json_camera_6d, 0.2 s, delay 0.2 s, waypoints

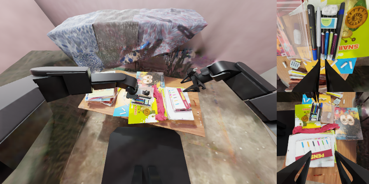R 282 -34 480, -55 39 74, 7 -86 51, 63. L -31 34 568, 5 45 89, -18 88 -44, 12. Base. Camera 572, -4 -51 -86
{"right": {"position": [0.282, -0.034, 0.480], "rotation": [-0.833, -0.334, -0.441, 0.075, -0.858, 0.508], "gripper": 0.063}, "left": {"position": [-0.031, 0.034, 0.568], "rotation": [0.981, 0.140, -0.131, -0.184, 0.879, -0.439], "gripper": 0.012}, "base": [0.000, 0.000, 0.000]}

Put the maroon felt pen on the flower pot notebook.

{"right": {"position": [0.281, -0.034, 0.480], "rotation": [-0.833, -0.335, -0.441, 0.076, -0.858, 0.507], "gripper": 0.063}, "left": {"position": [-0.029, 0.031, 0.574], "rotation": [0.984, 0.129, -0.125, -0.171, 0.887, -0.429], "gripper": 0.012}, "base": [0.000, 0.000, -0.001]}
